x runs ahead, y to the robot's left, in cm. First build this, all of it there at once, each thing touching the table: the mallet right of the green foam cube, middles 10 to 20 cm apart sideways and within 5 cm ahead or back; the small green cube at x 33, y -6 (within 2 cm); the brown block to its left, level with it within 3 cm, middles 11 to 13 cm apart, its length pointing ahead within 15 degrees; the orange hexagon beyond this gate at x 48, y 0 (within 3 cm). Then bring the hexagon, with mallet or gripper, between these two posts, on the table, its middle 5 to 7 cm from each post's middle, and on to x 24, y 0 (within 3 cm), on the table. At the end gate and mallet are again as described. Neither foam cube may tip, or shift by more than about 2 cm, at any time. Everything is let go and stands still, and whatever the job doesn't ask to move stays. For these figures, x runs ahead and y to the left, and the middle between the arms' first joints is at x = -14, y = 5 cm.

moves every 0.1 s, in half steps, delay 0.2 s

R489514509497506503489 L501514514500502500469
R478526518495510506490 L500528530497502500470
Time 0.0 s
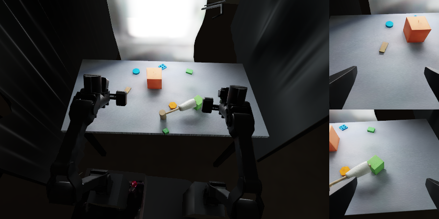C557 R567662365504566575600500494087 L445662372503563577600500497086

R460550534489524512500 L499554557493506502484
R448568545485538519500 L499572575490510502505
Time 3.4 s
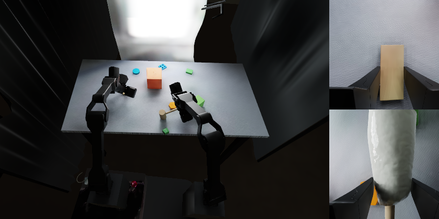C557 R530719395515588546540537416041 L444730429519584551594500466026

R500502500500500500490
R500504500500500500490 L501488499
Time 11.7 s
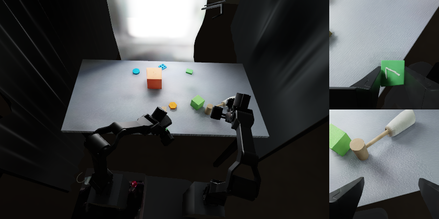C557 R586694366513583554597501475069 L509728356544585530558499419024

L501464501
L501478501
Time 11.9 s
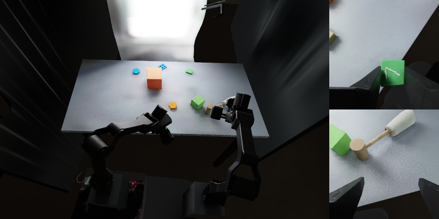C557 R586694366513583554597501475069 L509724356544585530558499419024

L503490503
L501494501
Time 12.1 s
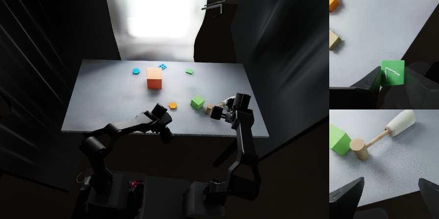C557 R586694366513583554597501475069 L509722356544585530558499419024

L501496501
L501496501
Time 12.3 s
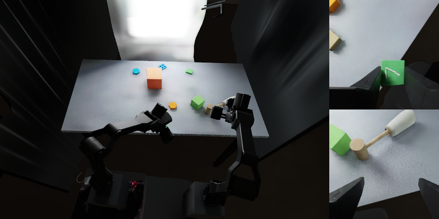C557 R586694366513583554597501475069 L509721356544585530558499419024

L501496501
L503496503
L501496501
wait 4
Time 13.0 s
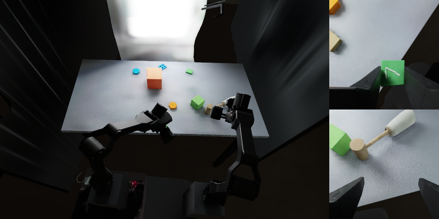C557 R586694366513583554597501475069 L509721356544584531558499419024

L512500514500492500500
L522500529500484500500
L539498555501464499500
L549500570500446497500
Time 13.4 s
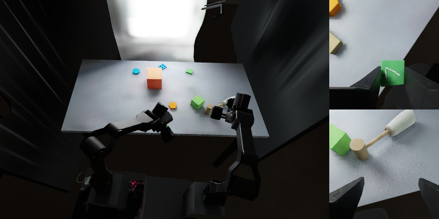C557 R586694366513583554597501475069 L511720359543584533562500421024

L553500576498434496500
L550498573498432496500
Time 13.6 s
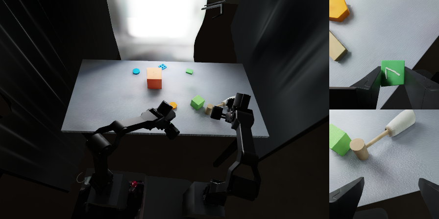C557 R586694366513583554597501475069 L515721364538584538571500429024

L551500574499430499500
L553504576499430499500
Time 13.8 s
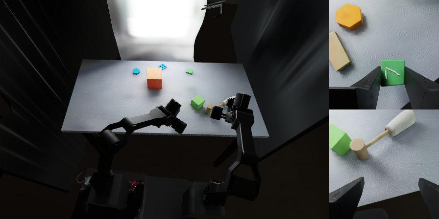C557 R586694366513583554597501475069 L521721372529584546585499447024

L551510574500442497500
L548514572500454497500
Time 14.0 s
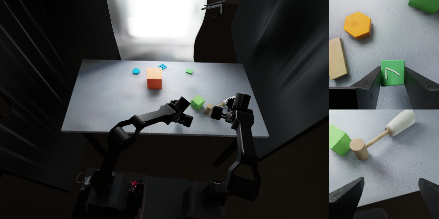C557 R586694366513583554597501475069 L529722382513584552597500475024

L535522554499476499500
L525526534500492500500
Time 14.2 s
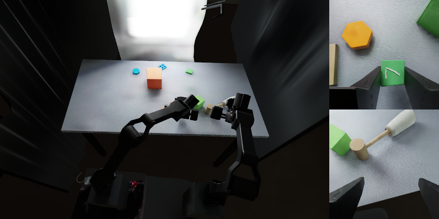C557 R586694366513583554597501475069 L533723388507584554599499488024

L513526518
L505522507
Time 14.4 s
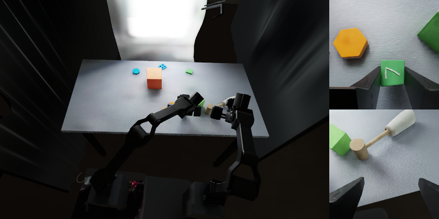C557 R586694366513583554597501475069 L537725393503584554600499496024

L500512500500500500519
L500506500500500500519
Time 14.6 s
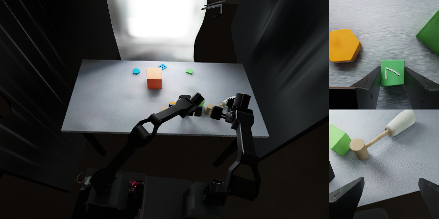C557 R586694366513583554597501475069 L538728394503584554600499495024

L499502501500500500511
hold
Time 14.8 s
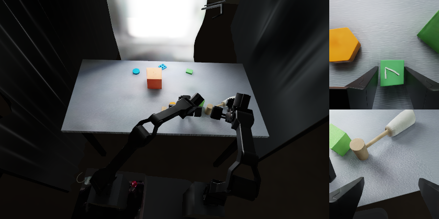C557 R586694366513583554597501475069 L538729394503584554600499496038

hold
hold
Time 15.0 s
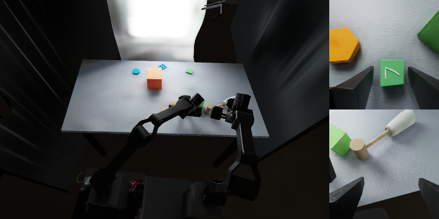C557 R586694366513583554597501475069 L538729394503584554600499495043

hold
L497482500
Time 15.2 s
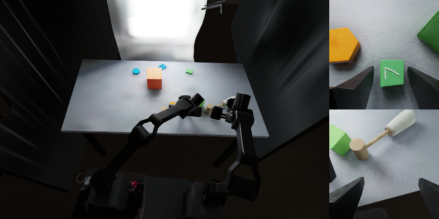C557 R586694366513583554597501475069 L538729394503584554600499495042

L497464500
L496430496501502499530
L491406492503506500530
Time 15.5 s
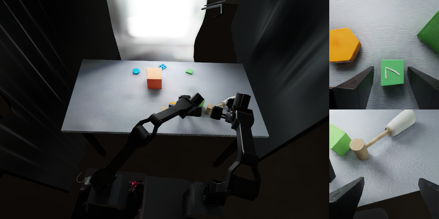C557 R586694366513583554597501475069 L538727394503584554600499495042

L474398476508512500517
L458398463513516498500
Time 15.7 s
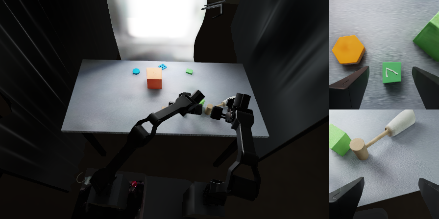C557 R586694366513583554597501475069 L537717393504584555600499494075

L433440446515520498500
L415476435515524498500
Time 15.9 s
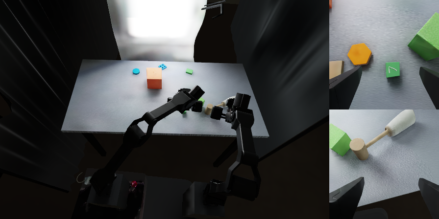C557 R586694366513583554597501475069 L534709391507582557599499490073

L432498497515524498500
L459498568515524498500
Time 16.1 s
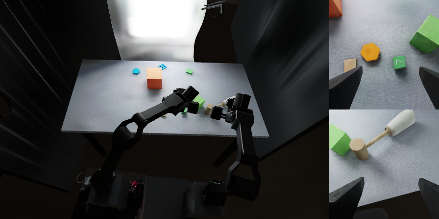C557 R586694366513583554597501475069 L525704383513578561598499480072

L487518602517522496500
L504546596514522497500
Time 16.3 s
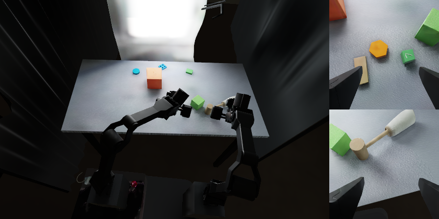C557 R586694366513583554597501475069 L520703389520574564596499472072

L512570560508518497500
L507572534508512497500
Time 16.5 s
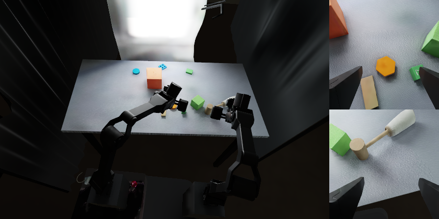C557 R586694366513583554597501475069 L519706397524572566594500466072

L503562511504506498500
L502548504
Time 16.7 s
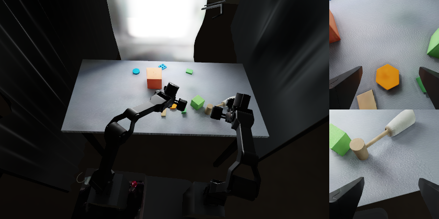C557 R586694366513583554597501475069 L520716402529569566592499460072

L501526501
L503514500
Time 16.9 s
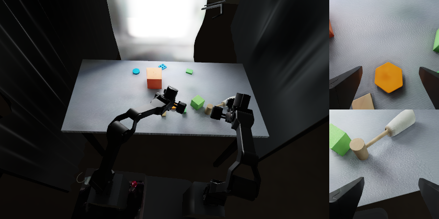C557 R586694366513583554597501475069 L520720403530569566591499460072

L501504499
hold
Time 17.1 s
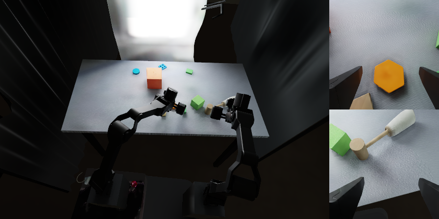C557 R586694366513583554597501475069 L520722403530569566591499460072

hold
hold
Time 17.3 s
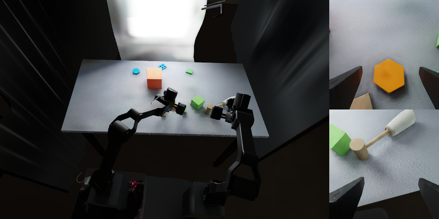C557 R586694366513583554597501475069 L520723403530569566591499459072

hold
L500512500
L500526500
L499532501
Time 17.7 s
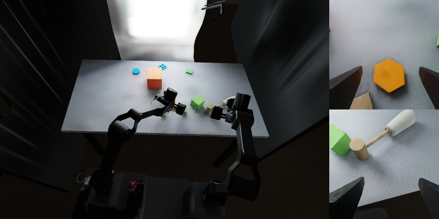C557 R586694366513583554597501475069 L520723403530569566591499459072

L500534500
L501524501501502501466
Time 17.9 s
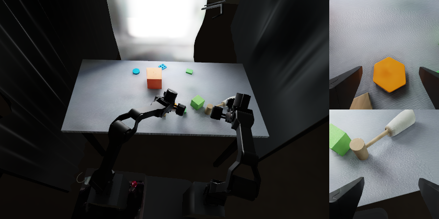C557 R586694366513583554597501475069 L520725403530569566591499459072

L501516501501502501466
L500506500500500500480
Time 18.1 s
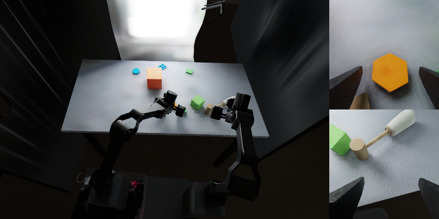C557 R586694366513583554597501475069 L520729403530569566591499459058

hold
hold
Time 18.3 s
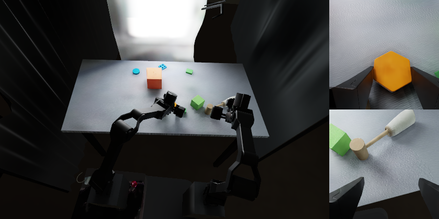C557 R586694366513583554597501475069 L520729403530568567591500459043

L500502500500500500495
L500502500500500500505
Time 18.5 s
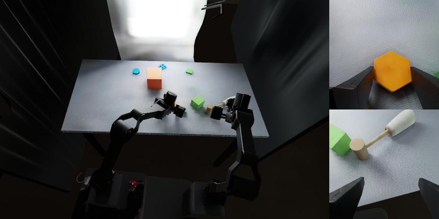C557 R586694366513583554597501475069 L520729403530568567591499459043

hold
L500488497
L500474497
L500460500
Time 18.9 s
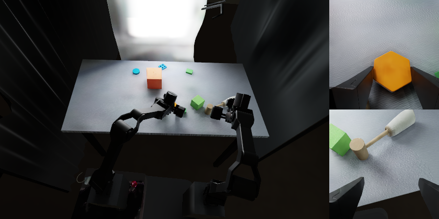C557 R586694366513583554597501475069 L520729403530568566591499459043

L501454501
L501466501
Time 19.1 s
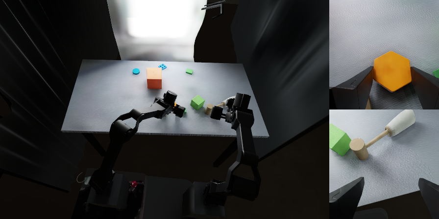C557 R586694366513583554597501475069 L520726402530569566591500459043

L499480501
L500490500
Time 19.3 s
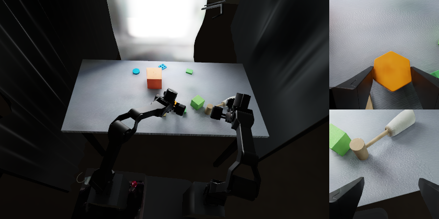C557 R586694366513583554597501475069 L520723403530569566591499459043

L501492501
L501496501
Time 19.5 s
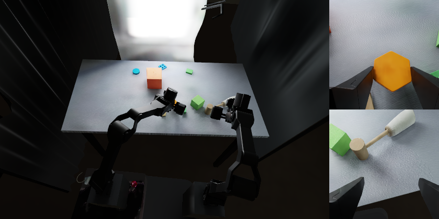C557 R586694366513583554597501475069 L520722402530569566591500459043

L501496501
L501496501
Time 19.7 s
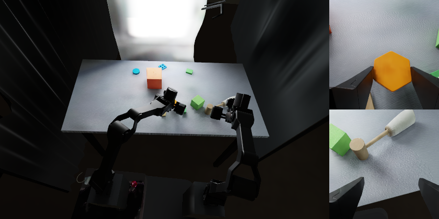C557 R586694366513583554597501475069 L520721402530569566591499459043

L501496501
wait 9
L502500518
L504498537
L507502569500496500500
L511506592500492500500
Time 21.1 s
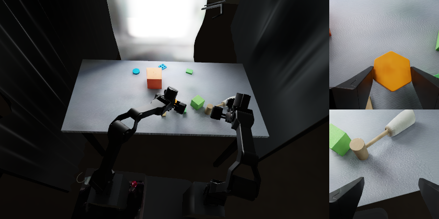C557 R586694366513583554597501475069 L521721406530568567591499459043

L511510597501494501500
L511516592501494501500
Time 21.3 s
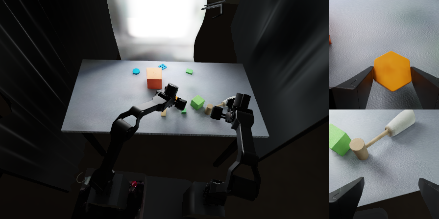C557 R586694366513583554597501475069 L522722415529568567592499461043

L507526566
L505534542
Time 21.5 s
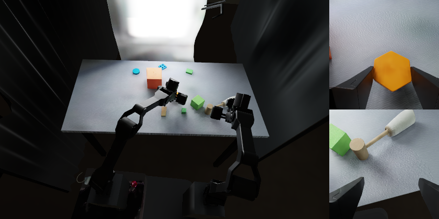C557 R586694366513583554597501475069 L523723422528568568593499463043

L502530518
L502522507
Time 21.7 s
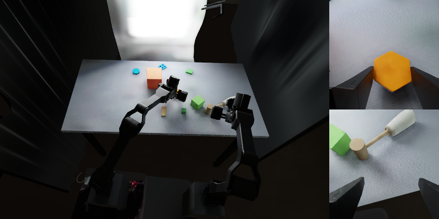C557 R586694366513583554597501475069 L524726428527568568593499464043

L499512501500502500519
L499502501500502500519
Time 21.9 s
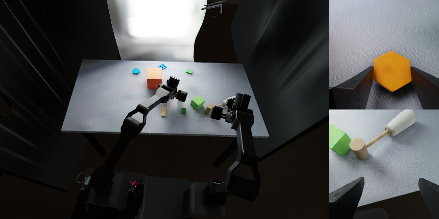C557 R586694366513583554597501475069 L524729430526568568593500464043

L499504499499500501512
L500500500
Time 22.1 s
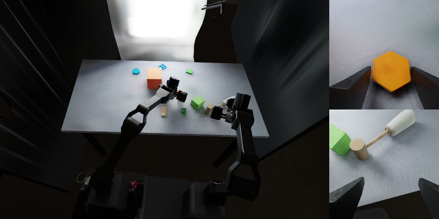C557 R586694366513583554597501475069 L524730430527568568593499464057

hold
hold
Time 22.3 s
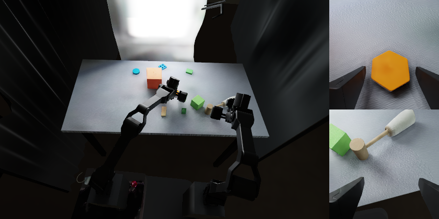C557 R586694366513583554597501475069 L524729430527568568593499464063

hold
L499502501500500500475
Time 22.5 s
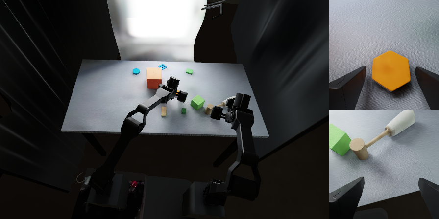C557 R586694366513583554597501475069 L524730430527568568593499464063

L500502500500500500475
L500500500500500500489
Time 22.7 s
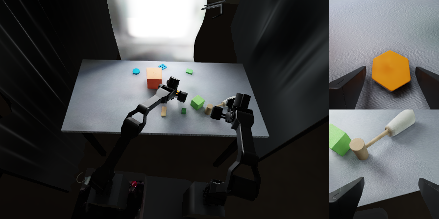C557 R586694366513583554597501475069 L524730430527568568593499464049

L500500500499500499495
L499500501500500500495
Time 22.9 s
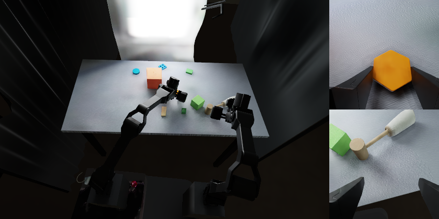C557 R586694366513583554597501475069 L524730430527568568593499464043

L500500500500500500495
L499502486500498500505
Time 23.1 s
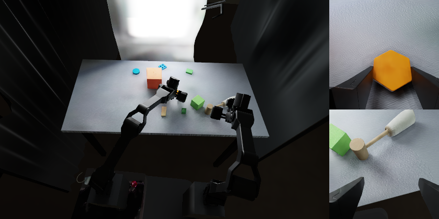C557 R586694366513583554597501475069 L524730430527569568593500464043

L500502470
L498506446500496500500
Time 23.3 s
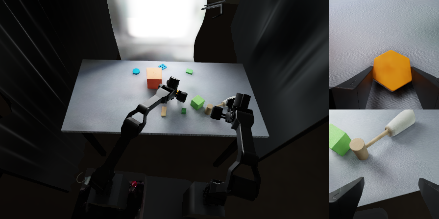C557 R586694366513583554597501475069 L524730429527569568593500464043

L496508431500494500500
L495510420499492499500
